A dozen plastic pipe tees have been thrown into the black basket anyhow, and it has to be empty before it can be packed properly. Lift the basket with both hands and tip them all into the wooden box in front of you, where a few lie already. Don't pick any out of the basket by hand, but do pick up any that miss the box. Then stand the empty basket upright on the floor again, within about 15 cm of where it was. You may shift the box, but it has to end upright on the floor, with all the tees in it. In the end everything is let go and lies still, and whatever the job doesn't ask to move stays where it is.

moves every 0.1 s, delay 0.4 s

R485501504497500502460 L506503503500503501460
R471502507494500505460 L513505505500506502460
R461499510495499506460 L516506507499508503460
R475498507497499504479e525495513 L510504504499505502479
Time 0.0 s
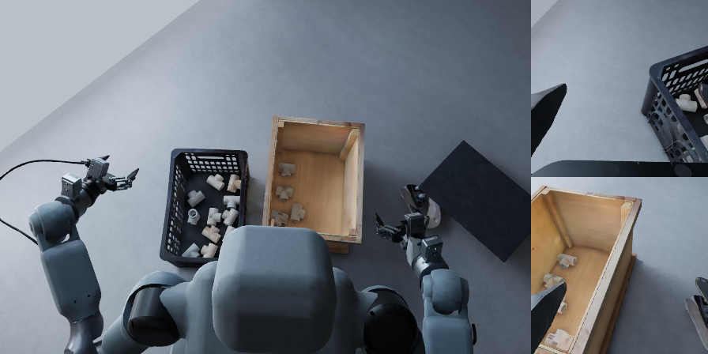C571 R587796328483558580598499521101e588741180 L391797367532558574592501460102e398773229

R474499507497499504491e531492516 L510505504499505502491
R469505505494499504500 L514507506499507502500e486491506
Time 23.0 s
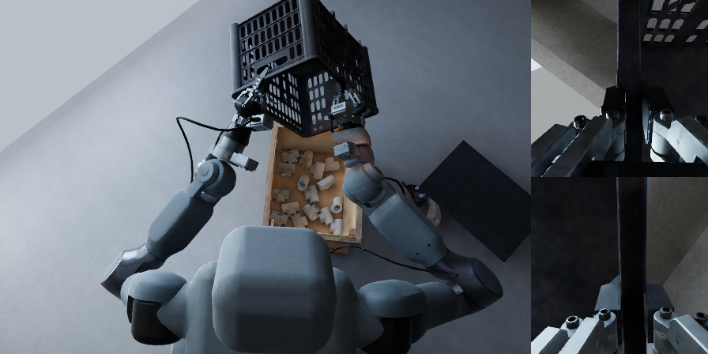C571 R548741407488493599581442506014e618761269 L499726402543466584558581503010e408782277

R493502526492500505490 L495492531492499505490
R491499530492500506490e487494532 L494487536491499506490
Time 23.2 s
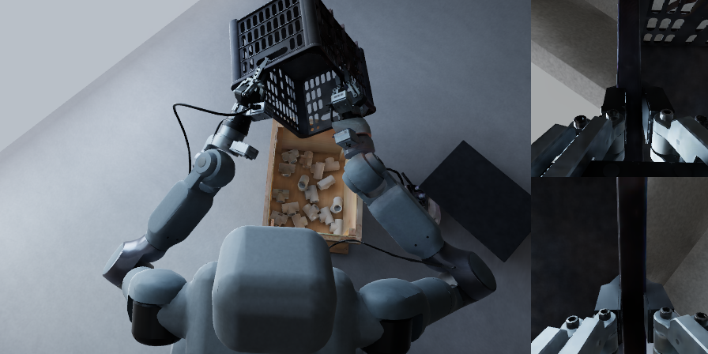C571 R547741413487500599583445511014e616762274 L499724408543474586555583497010e409781283

R494496519496499504490e497489522 L496489524495500504490
R491501519496500504490 L493493524496500506490e505489522
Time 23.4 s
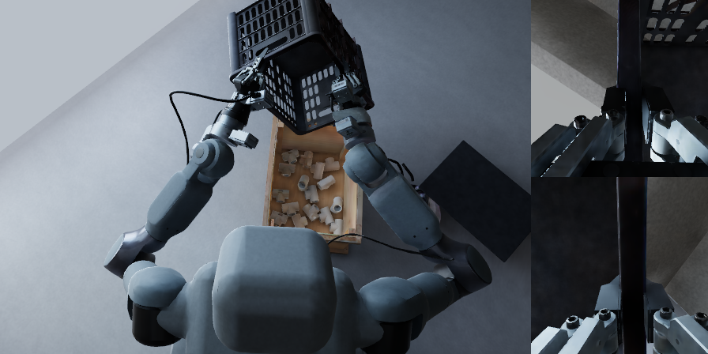C571 R546739417486504599584447513014e614762279 L499722413543479587554584494010e410779290

R485510524493500507490 L489498532493500509490e504483527
R481508528493500509490 L486494537492500509490
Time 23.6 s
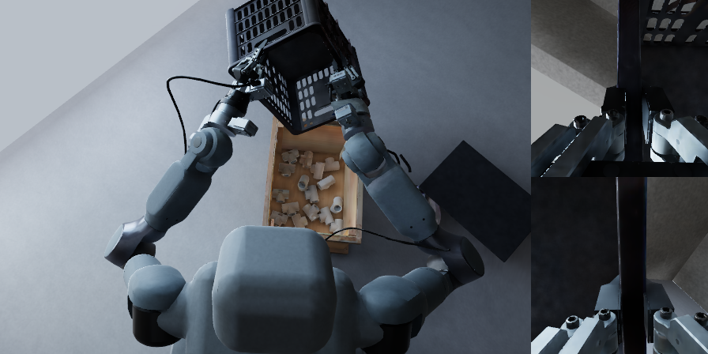C571 R545741423486510599586452517014e611762284 L498721419544486589550586488010e410776296

R488503517496500505490e494491518 L491495523495500505490
R485508514497499506490e497490516 L489499520496499506490
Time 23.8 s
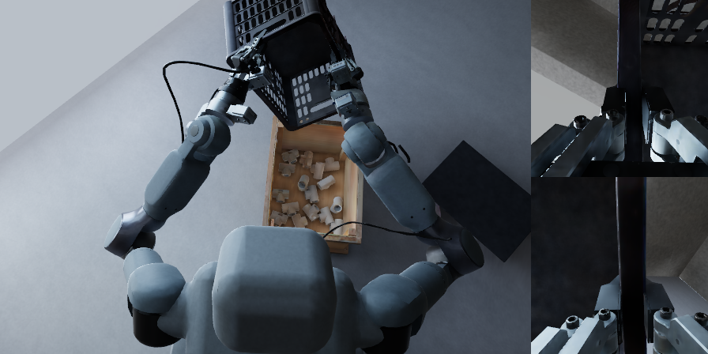C571 R544740427486513598588456519014e610761289 L498719424544491589547587485010e411773302

R479515516495499508490 L486503524494499510490
R472517519494500510490 L481502528493499512490
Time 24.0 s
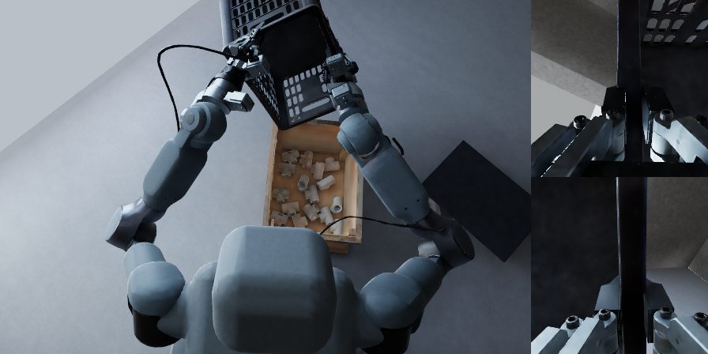C571 R541743432485517597590462521014e606762294 L496718430545499589542589481010e412769307

R483508511497500506490 L487499517496499507490e501486514
R482510507496499506490e496491512 L487502513495499506490e502489511
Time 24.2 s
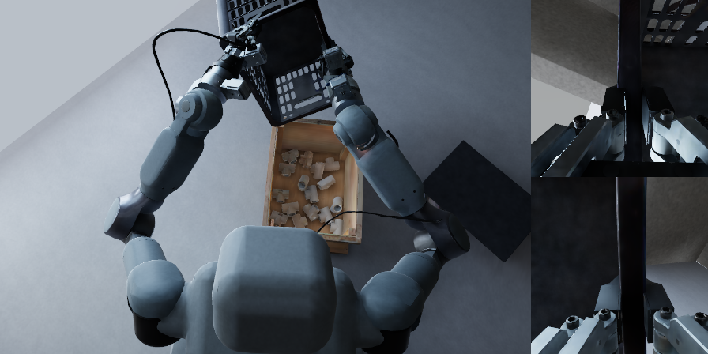C571 R538744435484520597592467522014e603761298 L494717435545503589538590478011e411765312

R474516507493498508490e494490515 L483505515493499508490
R469516508493498508490 L478504517492498510490
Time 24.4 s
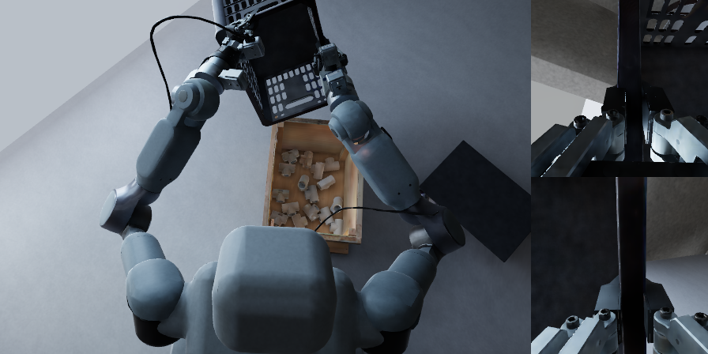C571 R534748439483522596594475523014e600761301 L492718439544510589532591474010e410761315

R467516503492498508490 L477506513491498510490
R466517498490497508490 L475509510490497509490
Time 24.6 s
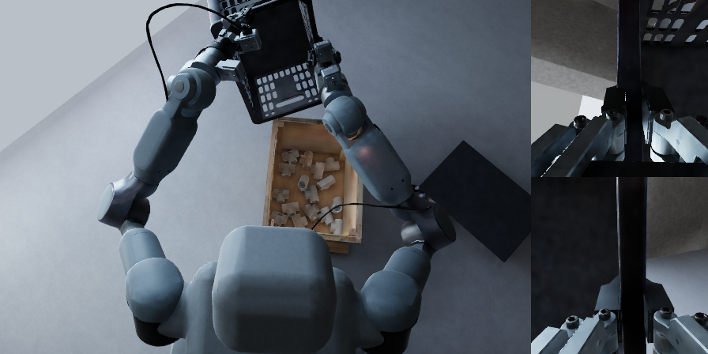C571 R530750441482525595595480523014e597761304 L490718442543515589527592471010e410757318

R468515497491497507490e491492513 L476508508490497507490
R469513493491497506490e496488513 L474509505489497506490e500484509
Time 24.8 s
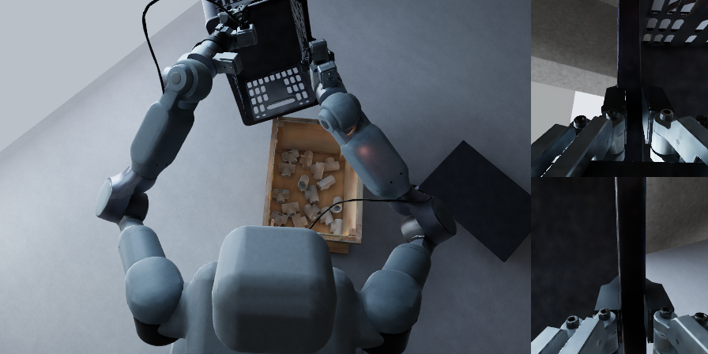C571 R525753443479528594596487525014e595760307 L486720445542523588522592466010e409753321

R468512488490496504490 L472511501488497505490e500486507
R469512487490497503490 L472512500488496504490
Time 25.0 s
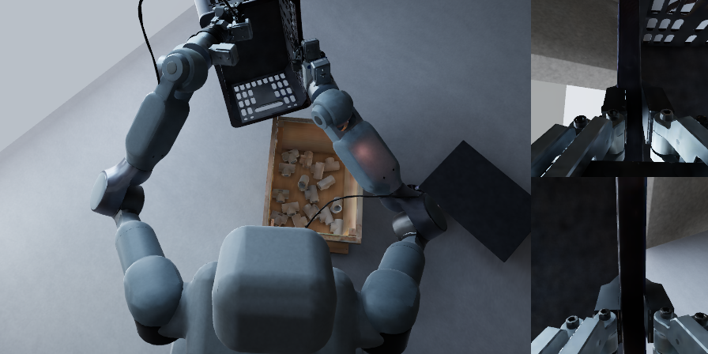C571 R520756443477532592596493527014e592761308 L483721447540529587517591462010e408749323

R471512484490497503490 L472513497489497503490
R472512480489497502490e502481514 L472516494488497502490
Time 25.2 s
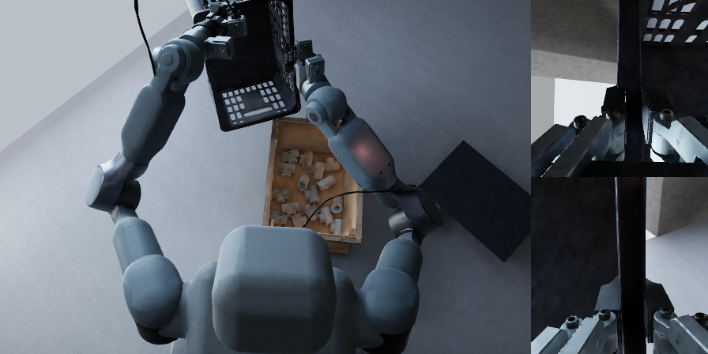C571 R512761442472539588596503529014e589759311 L478723449535539585512588454010e407744325

R472513478489497501490e502478515 L471518493487497501490
R482505488495498500490 L480510497493498501490
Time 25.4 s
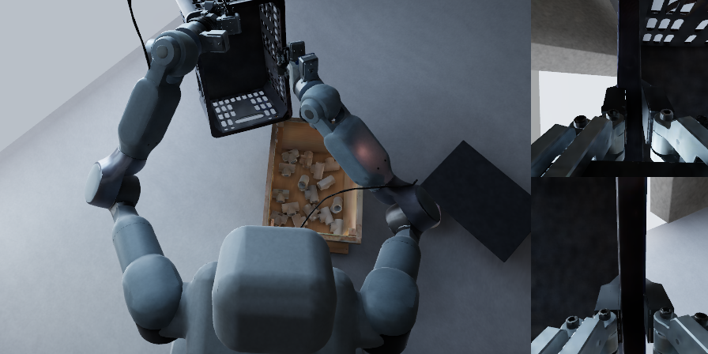C571 R506764440469545584595508530014e587758314 L473726449532548582510584447010e407742327

R483507485495498500490 L481512494493498500490
R479512476491499500490e495491508 L477519489490498500490
